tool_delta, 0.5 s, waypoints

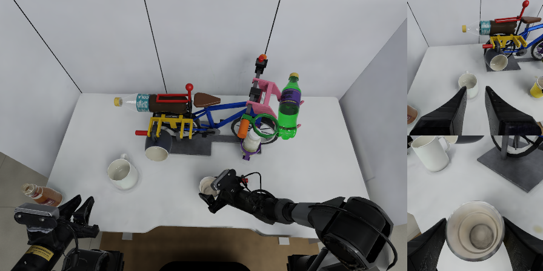R 12 762 228, -68 59 44, 64 18 75, 72. L -296 558 134, 13 49 86, 99 -1 -14, 25. Camera 850, -1 87 49, 100 1 0

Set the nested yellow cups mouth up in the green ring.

R578490449490502504499 L500500500500500500501
